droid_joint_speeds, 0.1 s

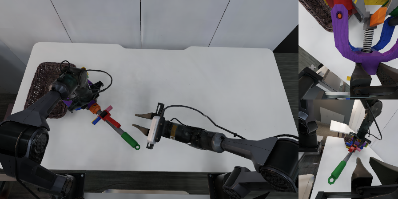R joints 48 89 -29 -27 -42 -6, 211 37 223, 35 90 -27, 92 -26 30, 30. L joints -13 100 -67 2 61 -62, 314 244 142, -1 4 -100, 75 -66 -3, 36. Camera -9 15 903, 41 -3 -91, -1 -100 3

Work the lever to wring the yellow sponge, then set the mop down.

[0.58, 0.13, -0.11, 0.99, 0.12, -0.03, 0.69, 0.37, -0.16, 0.24, 0.05, -0.07, -0.14, 1.00]
